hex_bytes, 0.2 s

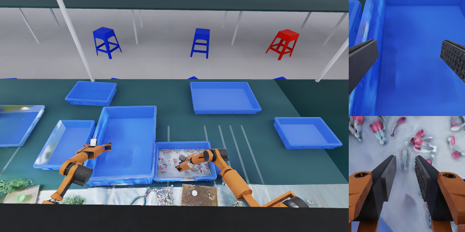R 47 938 445, -34 90 28, 63 -1 78, 25. L -384 805 510, 1 66 75, 100 -1 0, 73. Base. Camera 971, 1 74 67, 100 -2 0

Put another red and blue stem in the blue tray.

8637DB77080A8157E9A41800800800800800800002800800800
